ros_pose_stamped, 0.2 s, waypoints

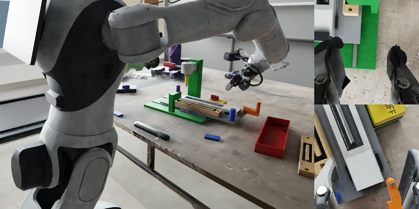R 558 -220 146, 16 64 -75, 97 -24 0, 72. L 375 115 219, 15 -66 -74, -98 -19 -3, 45. Camera -370 -711 445, 64 68 -36, 73 -68 0
right_pose: {position: {x: 0.5575, y: -0.2199, z: 0.1461}, orientation: {x: -0.736, y: -0.579, z: -0.277, w: 0.218}}
right_gripper: {position: 0.0716}
left_pose: {position: {x: 0.3752, y: 0.1148, z: 0.2190}, orientation: {x: 0.717, y: -0.596, z: 0.289, w: 0.218}}
left_gripper: {position: 0.0446}

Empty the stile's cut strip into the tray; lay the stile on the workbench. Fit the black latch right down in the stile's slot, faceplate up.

right_pose: {position: {x: 0.5557, y: -0.2127, z: 0.1440}, orientation: {x: -0.723, y: -0.599, z: -0.265, w: 0.218}}
right_gripper: {position: 0.0715}
left_pose: {position: {x: 0.3636, y: 0.1057, z: 0.2153}, orientation: {x: 0.715, y: -0.610, z: 0.272, w: 0.209}}
left_gripper: {position: 0.0450}
